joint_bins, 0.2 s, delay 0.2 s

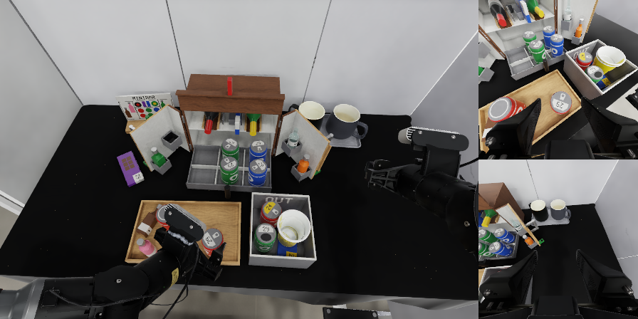R joints -6 57 -52 -1 45 2, 283 -340 235, 72 -7 -69, -11 -99 -2, 70. L joints -81 78 -40 61 38 -91, 179 24 118, 59 -38 -71, -53 -85 2, 71. Camera 21 -49 638, 57 1 -82, 2 -100 0

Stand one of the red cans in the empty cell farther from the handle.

128 128 128 128 128 128 182 128 128 128 128 128 128 187
